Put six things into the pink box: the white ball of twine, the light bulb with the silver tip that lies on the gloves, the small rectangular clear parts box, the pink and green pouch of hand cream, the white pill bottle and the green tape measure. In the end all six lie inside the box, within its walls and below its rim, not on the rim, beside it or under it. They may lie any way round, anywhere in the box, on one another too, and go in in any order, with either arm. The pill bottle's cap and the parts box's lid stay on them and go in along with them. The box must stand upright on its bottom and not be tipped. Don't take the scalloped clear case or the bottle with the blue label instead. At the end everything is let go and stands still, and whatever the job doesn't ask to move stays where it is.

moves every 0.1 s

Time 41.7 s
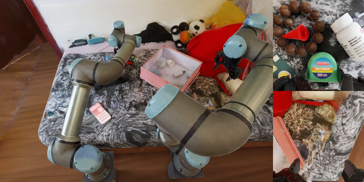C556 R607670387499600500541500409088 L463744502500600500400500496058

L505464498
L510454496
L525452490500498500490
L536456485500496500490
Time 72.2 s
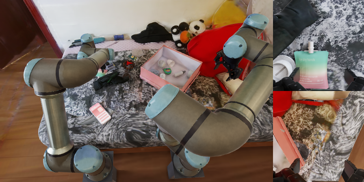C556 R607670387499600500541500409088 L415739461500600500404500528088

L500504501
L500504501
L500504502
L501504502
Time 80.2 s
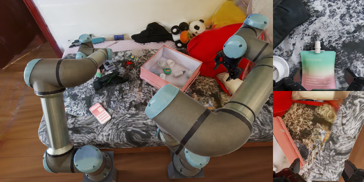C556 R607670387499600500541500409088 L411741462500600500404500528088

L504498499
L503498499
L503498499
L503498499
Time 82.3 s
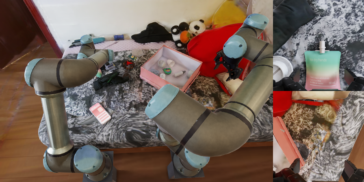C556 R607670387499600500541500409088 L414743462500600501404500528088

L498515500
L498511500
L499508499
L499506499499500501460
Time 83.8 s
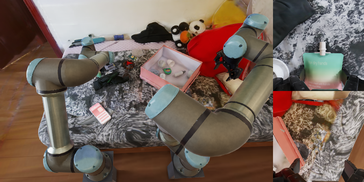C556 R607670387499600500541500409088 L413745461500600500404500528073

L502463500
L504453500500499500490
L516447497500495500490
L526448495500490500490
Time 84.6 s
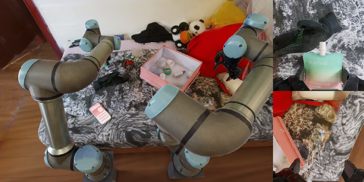C556 R607670387499600500541500409088 L432712457500600499400500509073

L546461490500488500490
L547461490500488500490
L547460490500488500490
L547460489500488500490
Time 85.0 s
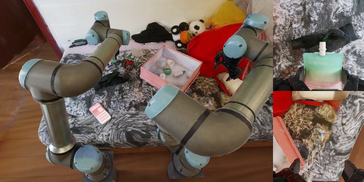C556 R607670387499600500541500409088 L449698454500600499400500494073

L547460489501488500490
L547460489501488500490
L547460490500488500490
L547460490500488500490
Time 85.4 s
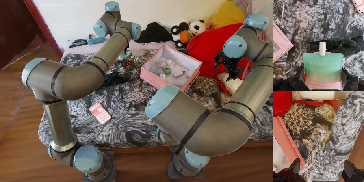C556 R607670387499600500541500409088 L464685450500600500402499480073

L542465491500489500490
L537469491500489500490
L521482495500493500490
L509492498500497500490
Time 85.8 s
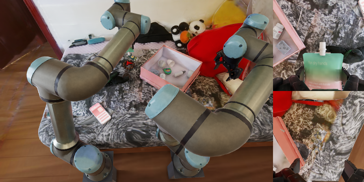C556 R607670387499600500541500409088 L478674447500600500406499467073

hold
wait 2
L520512503
L572545505
L638588499
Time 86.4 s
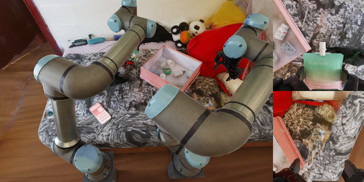C556 R607670387499600500541500409088 L494683449500600500405500467073

L608571495
L625586477
L639600456
L621588458
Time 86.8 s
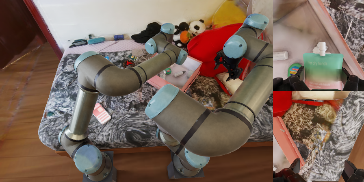C556 R607670387499600500541500409088 L544717439500600500405500468073

L590572454
L560550464
L550542469
L510511492
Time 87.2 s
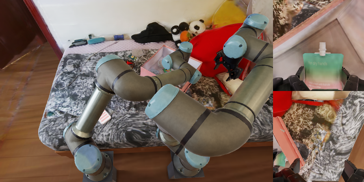C556 R607670387499600500541500409088 L565733428500600500405500467073

L499502499
hold
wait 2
L500506500500499499490
L500512500
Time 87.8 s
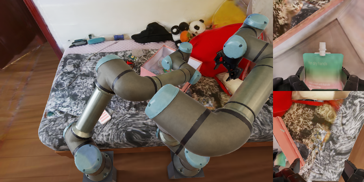C556 R607670387499600500541500409088 L565735428500600500406500467073

L500517500
L500518500
L500518500
L499518500
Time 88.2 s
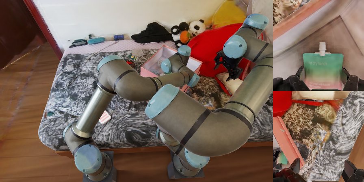C556 R607670387499600500541500409088 L565740428500600500406500467073

L499517500
L499513500
L500510500
L500506500500499500514
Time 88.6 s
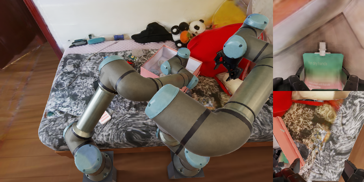C556 R607670387499600500541500409088 L565745428500600500406500467073

L500504500500499500511
L499502500500499500511
L499501500500500500505
hold
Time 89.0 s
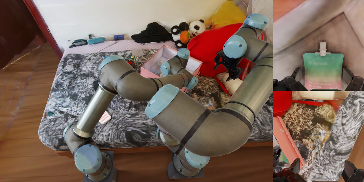C556 R607670387499600500541500409088 L565745428501600500406501466083

hold
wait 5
L500490500
L500480500
L501462500
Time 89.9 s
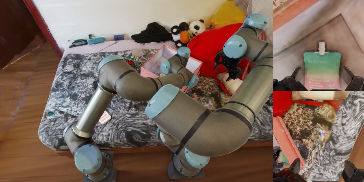C556 R607670387499600500541500409088 L564742428500600500406500466083

L501453500
L501444500
L501442500
L501439501
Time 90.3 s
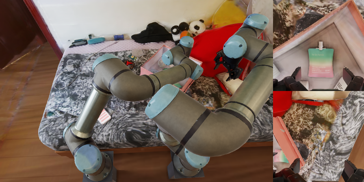C556 R607670387499600500541500409088 L564721428500600500406500466083

L501439500
L501445500
L500451500500500500505
L500472500500500500505
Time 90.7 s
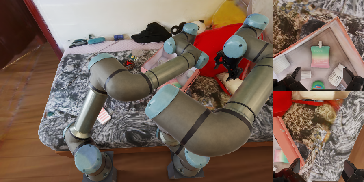C556 R607670387499600500541500409088 L564702428500600500406500466086

L500487500
hold
hold
hold
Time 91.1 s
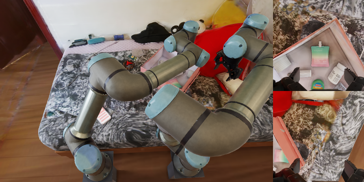C556 R607670387499600500541500409088 L564701428500600500406500466088

hold
hold
hold
hold
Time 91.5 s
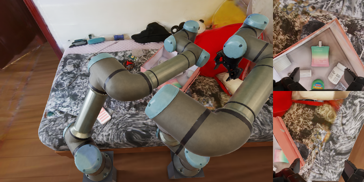C556 R607670387499600500541500409088 L564701428500600500406500466088

hold
hold
hold
hold
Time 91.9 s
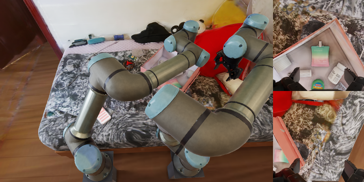C556 R607670387499600500541500409088 L564701428500600500406500466088

done
